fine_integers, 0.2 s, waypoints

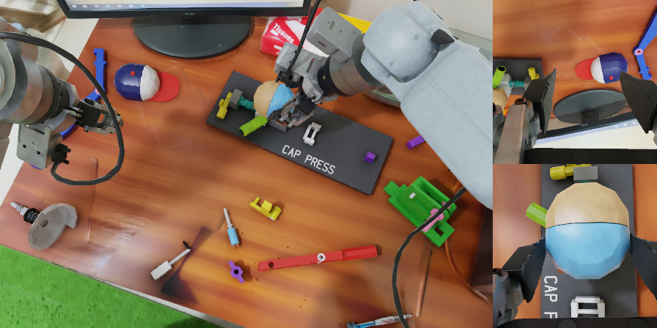R 596 65 92, 0 49 -87, 99 -10 -5, 64. L 436 296 208, 31 -4 -95, 11 99 -1, 55. Camera 240 4 842, 29 10 -95, 32 -95 0
59631,6504,9235,-20318,-18196,-4745,6446,43606,29597,20750,1533,28182,-379,5486

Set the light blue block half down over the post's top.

59732,6369,9011,-19971,-17684,-5165,2344,43621,29585,20781,1481,28155,-429,5544
